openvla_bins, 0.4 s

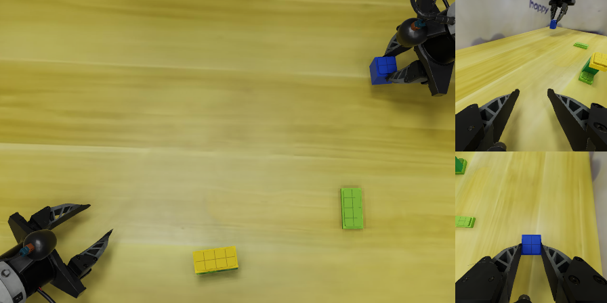R 245 -129 1058, -46 24 86, -8 -97 23, 31. L -200 103 1030, 59 -44 68, 70 69 -16, 57. Camera 1078, 0 -22 -98

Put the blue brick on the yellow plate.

107 157 116 128 129 126 59 128 128 128 128 128 127 179
